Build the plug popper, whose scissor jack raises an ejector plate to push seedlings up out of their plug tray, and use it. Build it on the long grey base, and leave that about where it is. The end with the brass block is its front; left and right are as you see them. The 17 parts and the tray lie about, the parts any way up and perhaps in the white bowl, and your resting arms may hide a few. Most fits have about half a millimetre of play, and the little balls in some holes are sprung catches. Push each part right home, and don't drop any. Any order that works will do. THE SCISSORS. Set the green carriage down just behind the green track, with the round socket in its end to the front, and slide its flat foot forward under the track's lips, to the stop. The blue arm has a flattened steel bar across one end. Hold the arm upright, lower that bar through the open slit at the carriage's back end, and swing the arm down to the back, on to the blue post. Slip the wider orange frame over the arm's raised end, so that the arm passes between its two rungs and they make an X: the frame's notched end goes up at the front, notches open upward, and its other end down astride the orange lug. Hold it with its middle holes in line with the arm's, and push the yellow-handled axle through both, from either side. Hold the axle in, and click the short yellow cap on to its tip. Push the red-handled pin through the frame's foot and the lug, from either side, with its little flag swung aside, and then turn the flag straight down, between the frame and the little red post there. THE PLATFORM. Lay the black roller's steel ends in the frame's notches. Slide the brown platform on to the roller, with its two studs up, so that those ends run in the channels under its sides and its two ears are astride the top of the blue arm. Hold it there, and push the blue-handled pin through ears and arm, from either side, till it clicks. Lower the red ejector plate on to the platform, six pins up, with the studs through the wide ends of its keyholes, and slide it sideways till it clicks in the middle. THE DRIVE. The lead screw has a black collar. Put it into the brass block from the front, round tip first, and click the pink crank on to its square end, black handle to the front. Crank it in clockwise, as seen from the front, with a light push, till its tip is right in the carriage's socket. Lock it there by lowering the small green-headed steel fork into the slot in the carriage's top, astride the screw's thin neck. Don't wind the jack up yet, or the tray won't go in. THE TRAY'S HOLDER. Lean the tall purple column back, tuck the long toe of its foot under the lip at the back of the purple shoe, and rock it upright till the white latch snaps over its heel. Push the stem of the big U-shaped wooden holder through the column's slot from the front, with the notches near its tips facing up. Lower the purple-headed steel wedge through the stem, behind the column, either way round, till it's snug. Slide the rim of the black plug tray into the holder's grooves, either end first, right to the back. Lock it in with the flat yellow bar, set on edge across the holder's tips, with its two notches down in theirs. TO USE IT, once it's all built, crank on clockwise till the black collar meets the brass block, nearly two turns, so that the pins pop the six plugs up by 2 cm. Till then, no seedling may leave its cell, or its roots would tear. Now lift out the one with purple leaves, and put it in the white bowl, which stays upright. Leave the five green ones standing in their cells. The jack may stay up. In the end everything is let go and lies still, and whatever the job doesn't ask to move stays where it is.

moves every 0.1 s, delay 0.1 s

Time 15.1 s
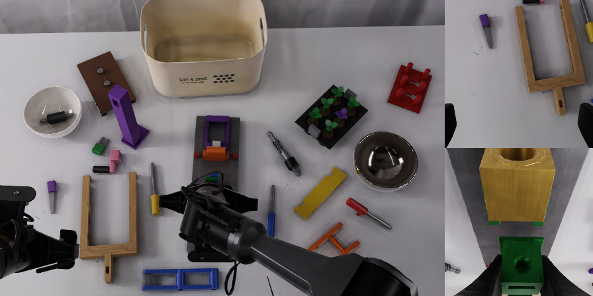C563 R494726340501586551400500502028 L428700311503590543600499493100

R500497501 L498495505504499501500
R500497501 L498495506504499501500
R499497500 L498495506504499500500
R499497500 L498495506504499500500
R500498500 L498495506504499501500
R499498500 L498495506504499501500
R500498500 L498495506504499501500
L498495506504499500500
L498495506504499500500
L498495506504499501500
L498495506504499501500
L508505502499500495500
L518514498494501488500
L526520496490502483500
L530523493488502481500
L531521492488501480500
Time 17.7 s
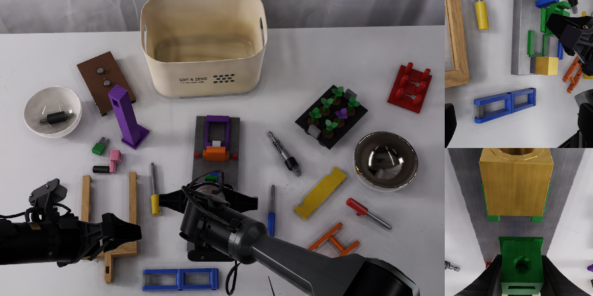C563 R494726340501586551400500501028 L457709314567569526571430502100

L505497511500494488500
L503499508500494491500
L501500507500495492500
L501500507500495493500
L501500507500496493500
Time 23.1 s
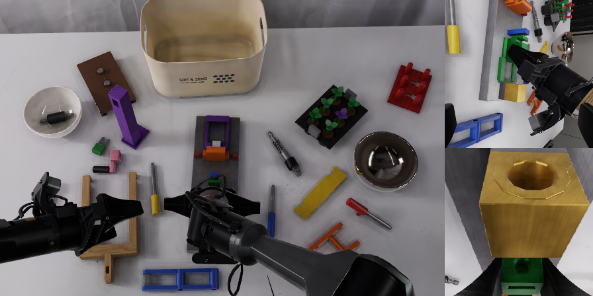C563 R495732341500585552400499502028 L459707321577552536553416508100

R500503490
R501503492
R501503493
R501503493
R501503493
R501503493
R501503493
R501503493
R501503493
R501503494
R500503496
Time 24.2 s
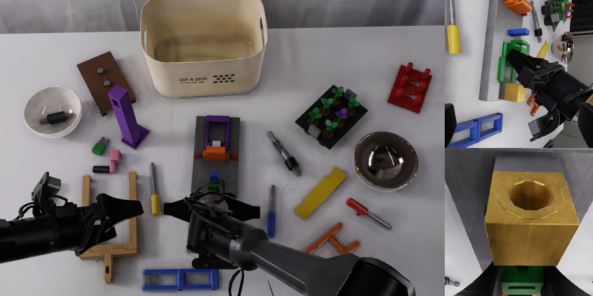C563 R495732339500586552400499501028 L459707321577552536553416508100

R500503497
R500503497
R500502498
R500503497
R500503497
R500503497
R500503498
R500502498
R500502498
R500502498
R500502498
R500502495
R500502492
R499501491
R499501491
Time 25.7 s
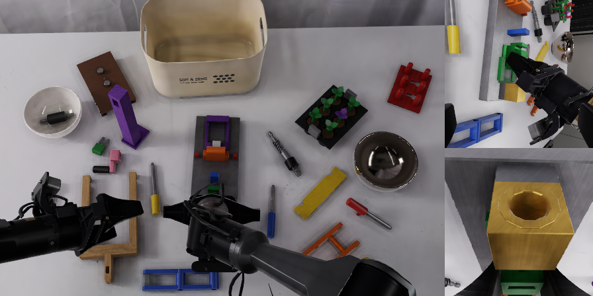C563 R495732337500586551400499501028 L459707321577552536553416508100

R499501491
R499500491
R499501494
R500500497
hold
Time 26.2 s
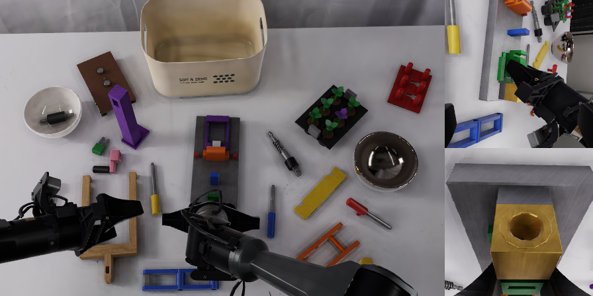C563 R495732334501586551400499502028 L459707321577552536553416508100

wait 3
R500500498
R500500495
R499500492499500500500
R499500492
R500500495
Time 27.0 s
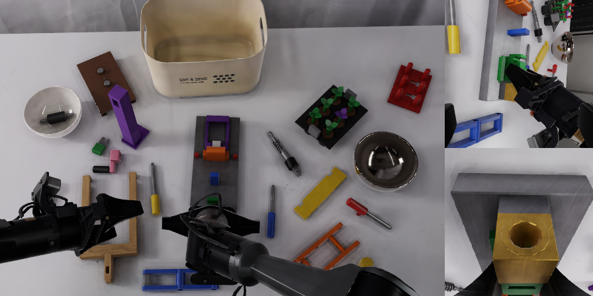C563 R495732332500586551400500502028 L459707321577552536553416508100

R500499497
R500499497
R500499497
R500499497
R500499497
R500500499
R500500501501499499500
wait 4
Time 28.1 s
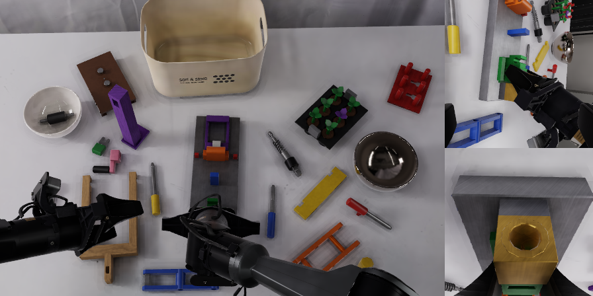C563 R495732332501586551400499502028 L459707321577552536553416508100

R500500500500500500514
R500500500500500500512
R500499502500500500507
R500497505
R501496507
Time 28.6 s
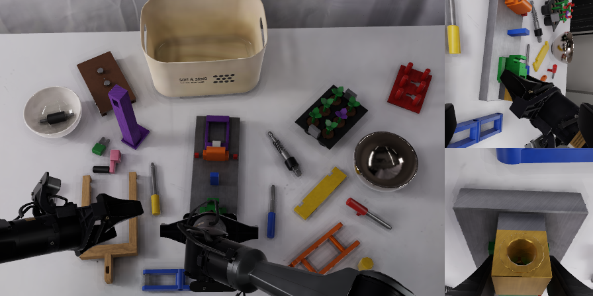C563 R494733329501587550400501500039 L459707321577552536553416508100

R501496507
R501496507
R501496507
R501496507
R501496507
R501496507
R501496507
R500497505
R500499503
hold
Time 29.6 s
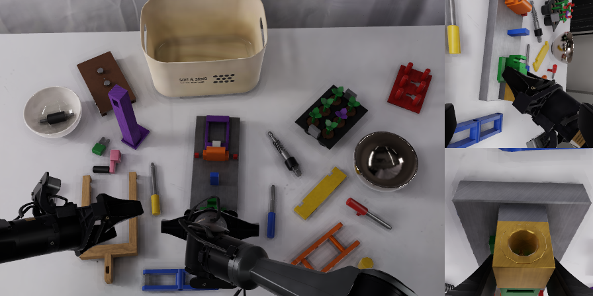C563 R494733331501586551400500501039 L459707321577552536553416508100

hold
R499487496500501501500 L497500510502502504500
R499477492500502502500 L495500517504504507500
R499471489500502503500 L494500522506505509500
R497473489500501503500 L495500519505504509500
R497480490499502505500 L495500517504504508500
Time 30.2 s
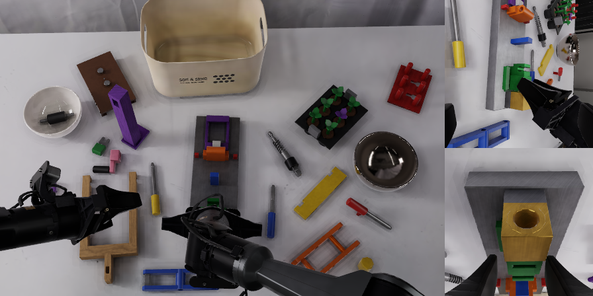C563 R495727329501586550400498504039 L458707326575555536558419503100

R498487492499503505500 L495500516504504507500
R498490494499504506500 L496500515503503506500
R499493495499504505500 L497500513503503506500
R500494495499504505500 L497500511502502505500
R500495496499504505500 L497500511502502505500
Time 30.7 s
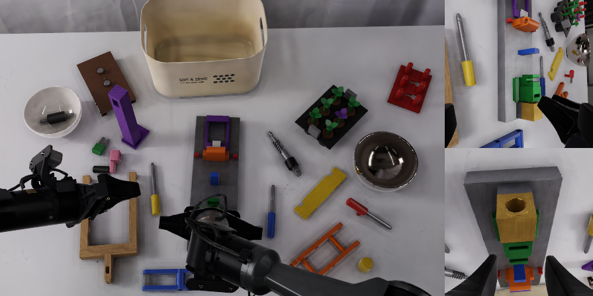C563 R494721327497587549401492508039 L456707332572560535565424497100

R501495496499505504500 L497500511502502505500
R501496496498505504500 L497500511503502505500
R501497497499503503500 L498500508502501503500
R501498498499502502500 L498499505
R501498499 L499499503
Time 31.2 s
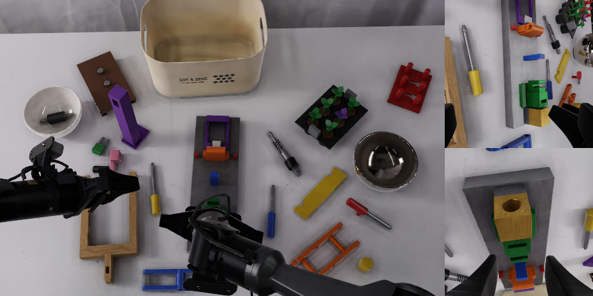C563 R494720326496588548401489512039 L455707334570562535568427494100

L499499503
L499499503
L499499503
L499499503
L499499503
L499499502
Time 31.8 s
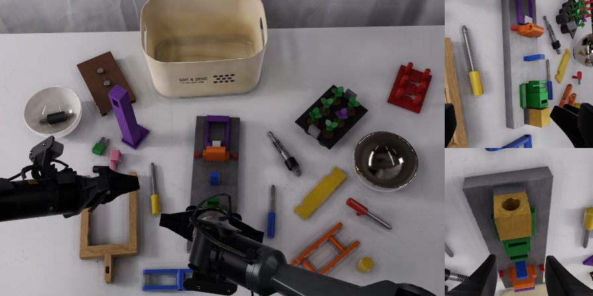C563 R494720326495588548402488512039 L455707335570562535568427493100

hold
hold
R501498496498506505511 L496499515504503506500
R502495492495511511511 L492498530508505511500
R501495493496510510506 L493499526507504510500
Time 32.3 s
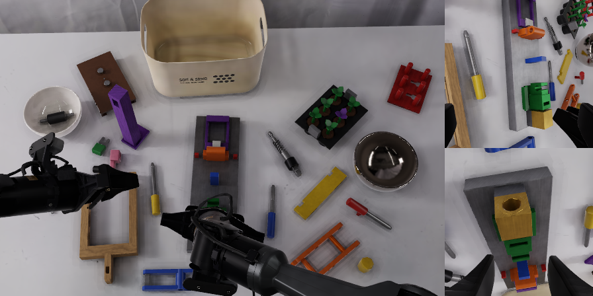C563 R495719325495588547402486516046 L454707338569564535570430490100

R500495492494512511500 L495500514503502506500
R499497490493513512500 L499501503
R499497488491516514500
R498498487490518515500
R497498487490518515500
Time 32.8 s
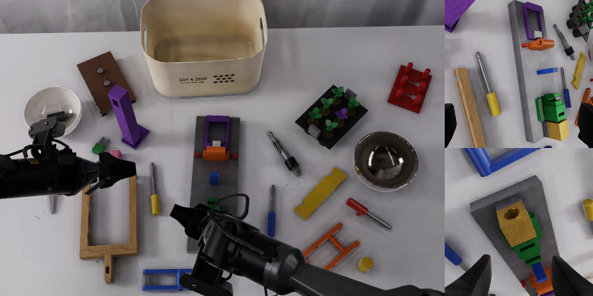C563 R496717321490592539411475538049 L452707343565567536575436484100

R496499488490518514500
R495500488490518514500
R494500488490519514500
R494500489489519514500
R493500490489519514500
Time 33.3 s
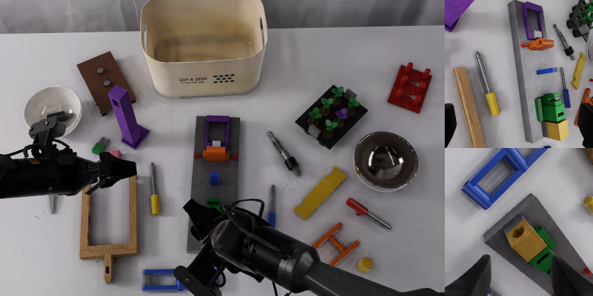C563 R497717315484595528429469564049 L452707343565567536575436485100

R492501490489519513500
R492501490489519513500
R492502491489519512500
R492502492488519511500
R492503493488520511500
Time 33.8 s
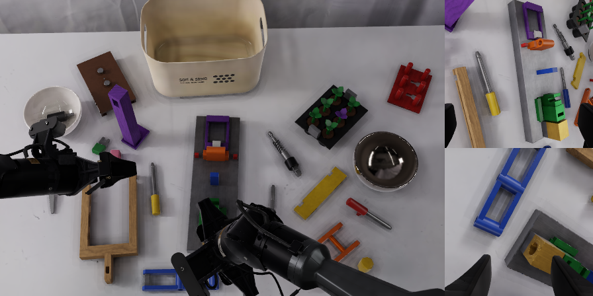C563 R496718310477596516454474585049 L452707343565567536575436485100

R492504493488520510500
R492508493487520509500
R492509494488519508500
R493508497491514506500
R494510498493510503500
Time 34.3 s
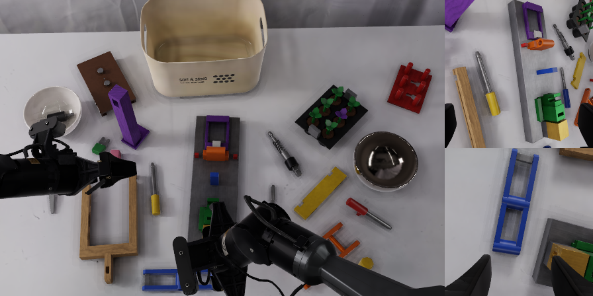C563 R494720307470595506481488597049 L452707343565567536575436485100

R496511500494508502500
R496512500494507501500
R497512500494507501500
R496513499494507501500
R497511500496506501500
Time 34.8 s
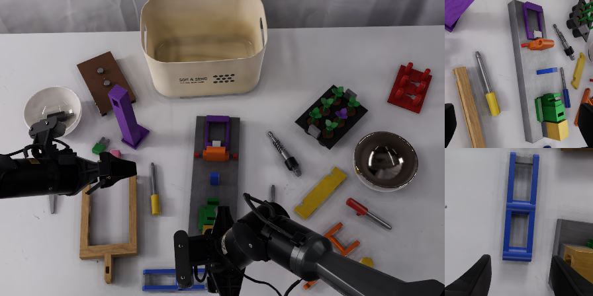C563 R493723305469595501492497600049 L452707343565567536575436485100

R497508501498504501500
R497505503
R497504503
R498504503
R498504503
R498504503
R497504504
R497503504
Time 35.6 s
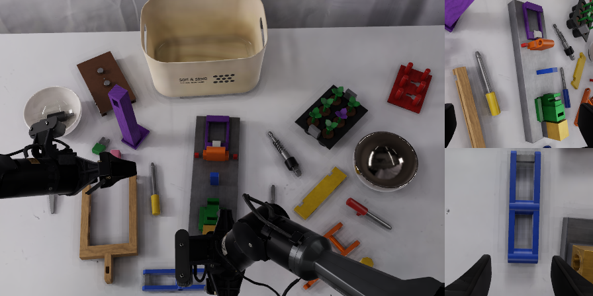C563 R493724305468595499496500600049 L452707343565567536575436485100

R498503503
R498502502
R498502502
R498502502
R498502502
R498502502
R498502502
R499501501
hold
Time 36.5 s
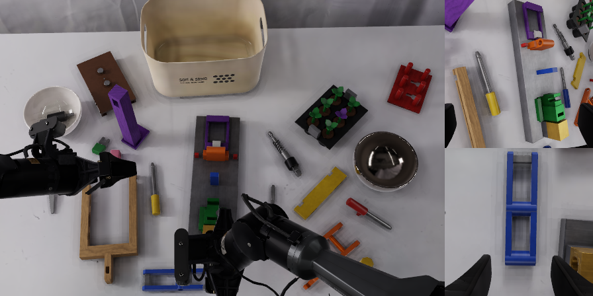C563 R493725305468595499497499600049 L452707343565567536575436485100

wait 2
R496512501
R494521501
R493526501
R494523499
R494518499
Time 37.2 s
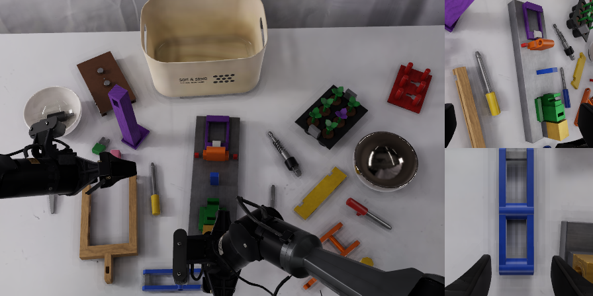C563 R492731306468595500499500600049 L452707343565567536575436485100

R495515498
R496513498
R497511498
R497510498
R497510497
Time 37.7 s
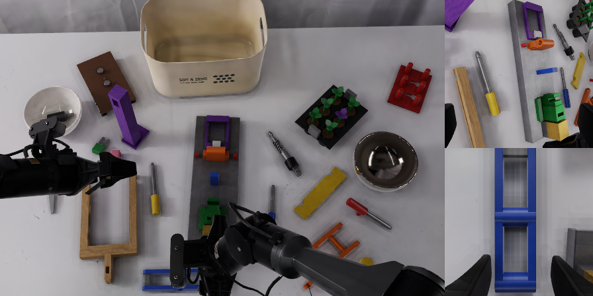C563 R490737307468595500499499600049 L452707343565567536575436485100

R497510497
R497508497
R498505498
R499503499
hold
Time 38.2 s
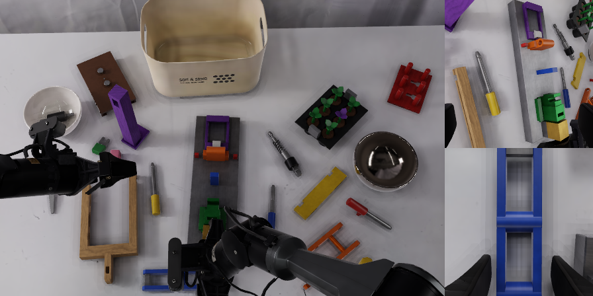C563 R489739306468595499498500600049 L452707343565567536575436485100

hold
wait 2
R500501500501499500460
R500501500501500500460
R500500499500500500464
R500500498500500500465
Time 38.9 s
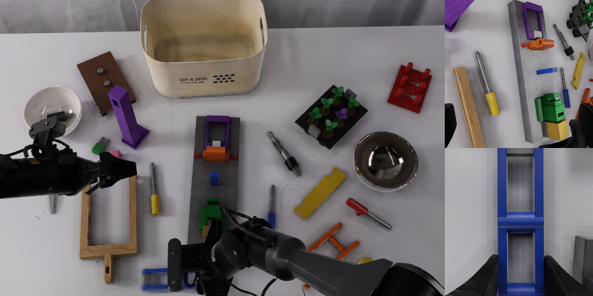C563 R489740306467595500497499600036 L452707343565567536575436485100

R501500498499500500465
R501500498499500500465
R501500498
hold
hold
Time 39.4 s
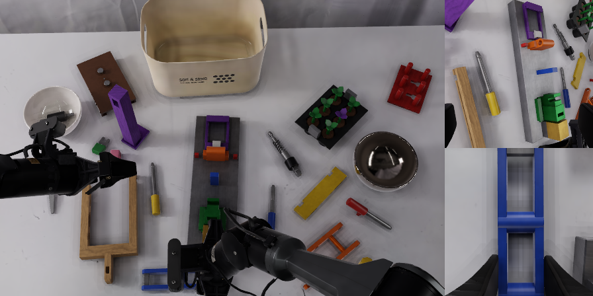C563 R489740306467594500497499600036 L452707343565567536575436485100

hold
R502480499501499499490
R503461499502497498490
R505453501508492497490
R507454504514486496490
R509460506517484494490
R510463506519483493490
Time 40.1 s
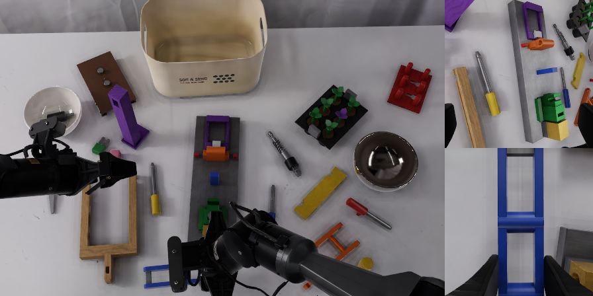C563 R491728306470595505489492599036 L452707343565567536575436485100

R511463508519483493490
R512463509520484493490
R513463511520484492490
R514463513521485491490
R514464515521485490490
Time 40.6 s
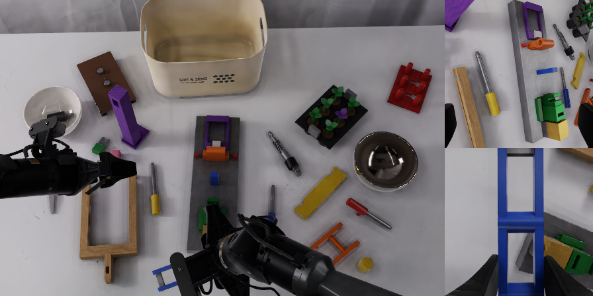C563 R496717309477595522464471589036 L452707343565567536575436485100

R514464516521486489490
R513465517521487488490
R513466518521488488490
R512468519521489487490
R511469520521489486490
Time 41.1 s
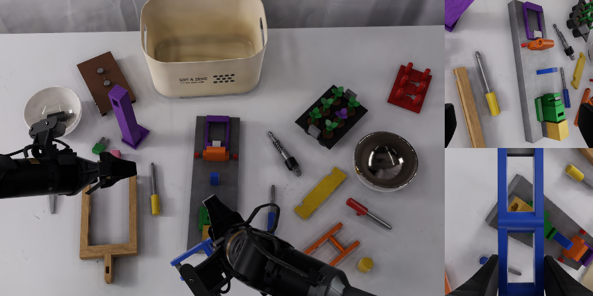C563 R502707314485589542443457570036 L452707343565567536575436485100

R510471521520490485490
R509472521520490485490
R506473521520490484490
R504475522519491484490
R502478522519491483490
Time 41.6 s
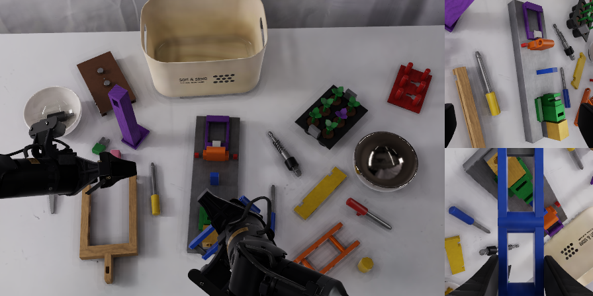C563 R505700322494579562425456549036 L452707343565567536575436485100

R500481521518492482490
R497484521518492481490
R495485520518492481490
R492485519517492481490
R490485518517491481490
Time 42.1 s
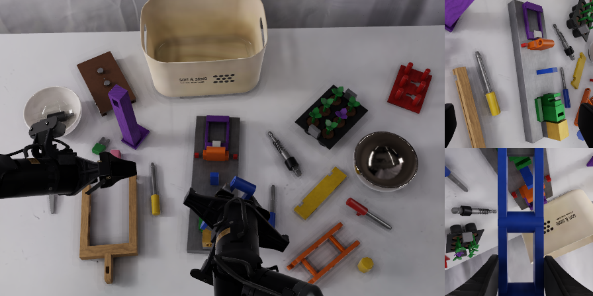C563 R504696329502564577410468529036 L452707343565567536575436485100

R487486517517491481490
R484487516518491481490
R481487515518491481490
R479487513518491482490
R485487509513494488490
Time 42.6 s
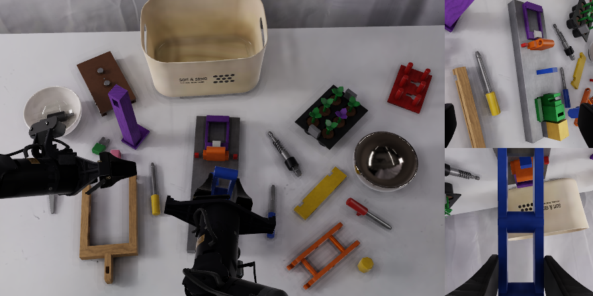C563 R499696334505546589401489511036 L452707343565567536575436485100

R490492506510496493490
R494496504507498497490
R496499503507499498490
R497501502506499498490
R497501502505499498490
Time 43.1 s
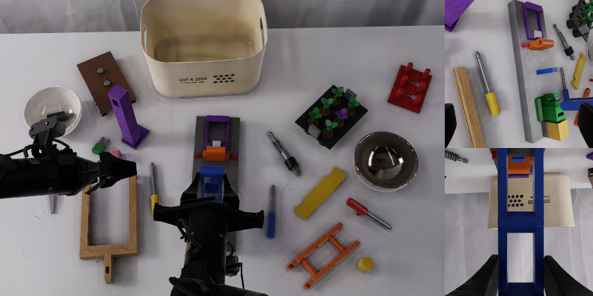C563 R495698336503538592400497504036 L452707343565567536575436485100

R497500502505500498490
R497499502505500499490
R498499502505500499490
R499496501505500500490
R499493501504500500490
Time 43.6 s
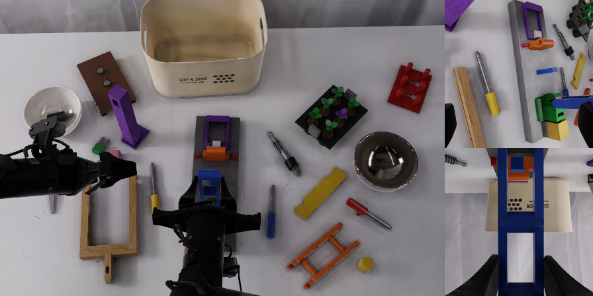C563 R494702336503537593400500503036 L452707343565567536575436485100

R499492501504500500490
R500492501504500500490
R500492501504500500490
R500492501504500500490
R499492501503500500490
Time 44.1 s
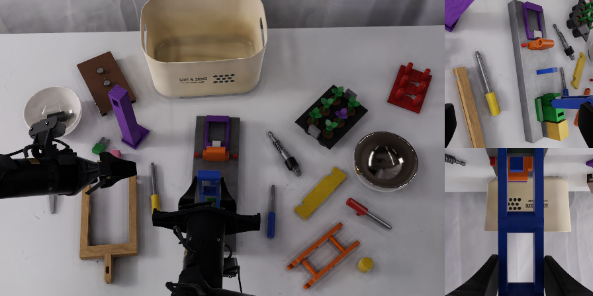C563 R494702336502536593400500502036 L452707343565567536575436485100

R499492501503501500490
R500493501503501500490
R500493501503501501490
R499493501
R499493500
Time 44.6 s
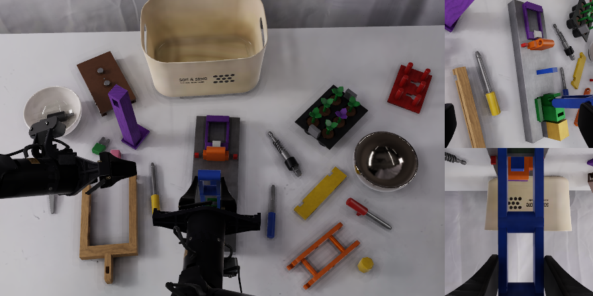C563 R494702336503536593400500503036 L452707343565567536575436485100

R499493501
R499493501
R499493501
R499493501
R499493501
R499494501
R499495501
